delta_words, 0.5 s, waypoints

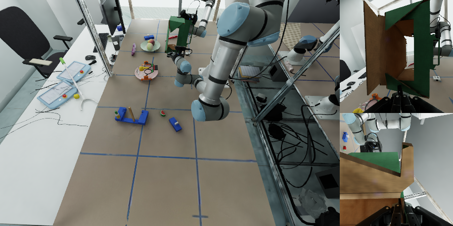R 81 597 1424, -57 -33 -76, 14 -94 30, 4. L 20 728 1111, -31 21 93, 94 24 26, 0. Camera 996, 1 83 57, 100 -1 0

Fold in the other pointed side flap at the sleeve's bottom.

R right 0 tipaway 0 close 4 L right 3 up 13 cw 2 open 1
